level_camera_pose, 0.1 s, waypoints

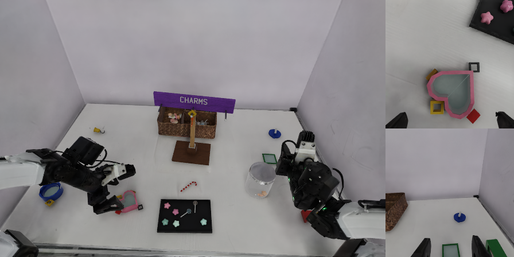R 312 487 464, 13 1 99, 99 1 -13, 40. L -228 621 378, 45 87 19, 39 0 -92, 91. Camera 691, 1 67 75, 100 -2 0
R578622366513501599599501487040 L443655345545587519539500408091

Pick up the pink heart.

R578622366513501599599500487040 L446662346546587520539501408091
